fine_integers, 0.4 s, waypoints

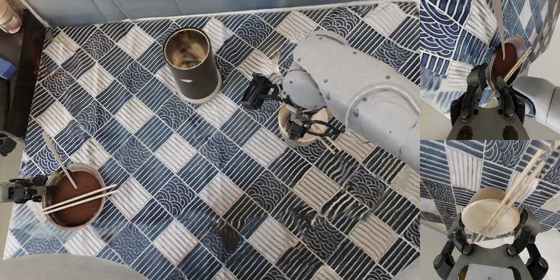R 425 -290 85, -1 1 -100, 91 -41 -1, 114. L 270 286 68, 20 -64 -74, -15 -77 62, 8. Camera 146 -206 867, 29 14 -95, 4 -99 -14
42469,-29029,8532,-26317,-16935,-29,11406,26984,28626,6817,24262,-996,3187,835

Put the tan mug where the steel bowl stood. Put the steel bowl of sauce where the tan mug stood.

45748,-32835,6410,-26474,-16897,-54,8476,25510,29422,4119,24295,-948,3085,0
